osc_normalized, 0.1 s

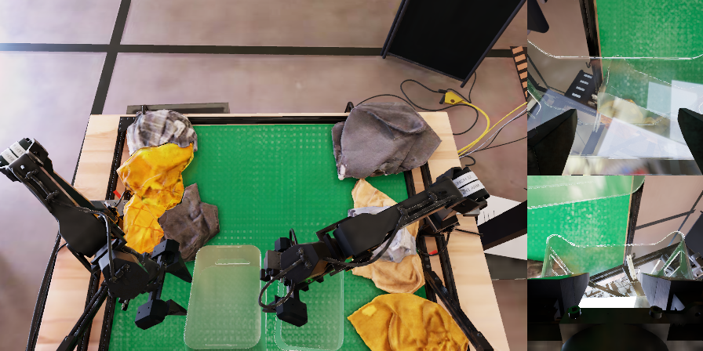R -210 13 223, -30 64 -71, -92 1 40, 66. L -211 186 224, -30 -63 -72, 92 0 -38, 69. Camera -303 23 1024, 42 0 -91, -1 -100 0

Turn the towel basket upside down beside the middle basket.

[0.005, 0.008, -0.035, -0.044, -0.102, 0.007, -0.68, 0.007, 0.008, -0.034, 0.041, -0.100, -0.019, -0.75]
